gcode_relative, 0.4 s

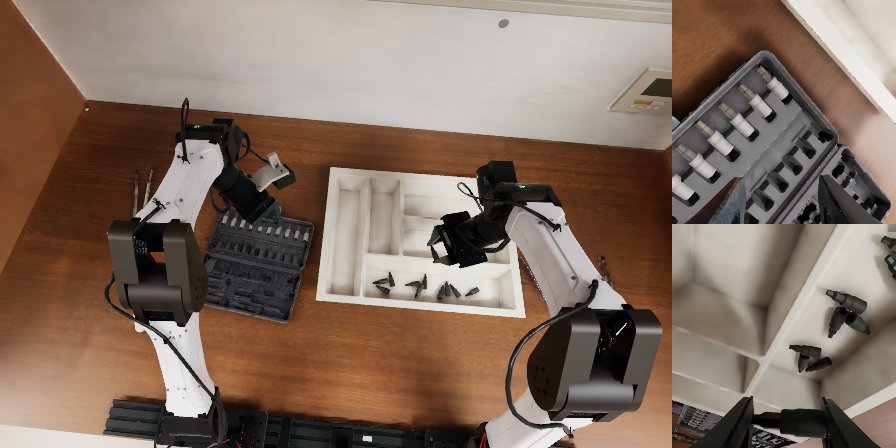R 359 -150 117, -1 41 -91, -91 -38 -17, 34. L 403 191 108, -9 -49 -87, -69 -60 41, 36. Camera 58 35 845, 43 3 -90, 10 -99 2

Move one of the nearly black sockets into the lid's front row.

T1 G91 G1 X7.0 Y45.6 Z7.6 A9.2 B4.3 C-1.2 S27.8
T2 G91 G1 X-10.6 Y-37.3 Z10.0 A-6.8 B6.4 C12.6 S35.7
